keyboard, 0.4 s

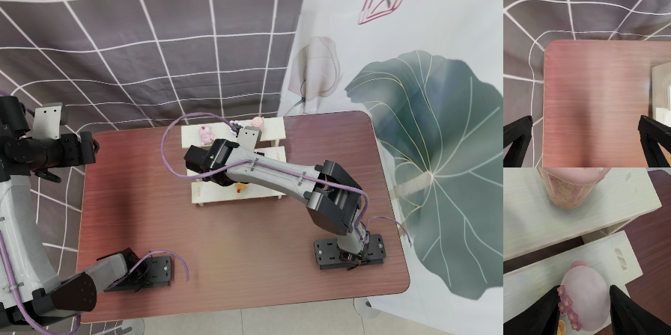R -1 789 297, 37 79 49, 92 -26 -28, 40. L -415 632 265, -4 89 45, 99 -1 10, 90. Camera 941, -1 95 32, 100 1 0

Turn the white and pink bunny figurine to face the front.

R> d3 r6 w3 q12 x7
